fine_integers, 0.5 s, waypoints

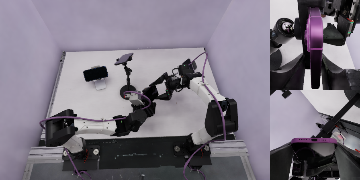R 276 -108 186, 13 83 -54, -63 -35 -69, 72. L 202 -87 180, 87 -46 -20, -24 -74 63, 24. Camera -185 7 963, 52 -1 -85, -3 -100 -1
27593,-10838,18578,-20004,8056,2606,7163,20189,-8700,18005,19979,2106,13594,2444

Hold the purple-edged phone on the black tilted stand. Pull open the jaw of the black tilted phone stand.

28637,-10464,20916,-19360,7755,2301,3091,18710,-8787,15040,20830,1080,13041,0
